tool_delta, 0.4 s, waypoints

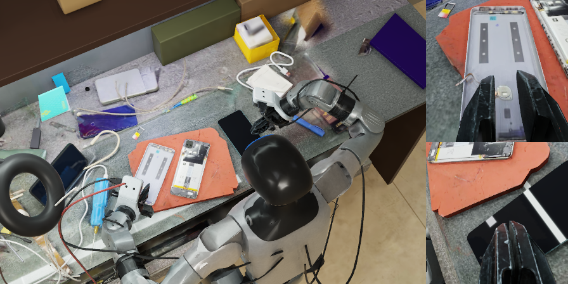R 106 1352 746, -70 68 -21, 4 33 94, 0. L -175 1393 608, 30 44 84, 94 0 -34, 15. Camera 1431, 0 88 47, 100 0 0

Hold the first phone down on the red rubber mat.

R500500500500500500500 L526499471500503500556
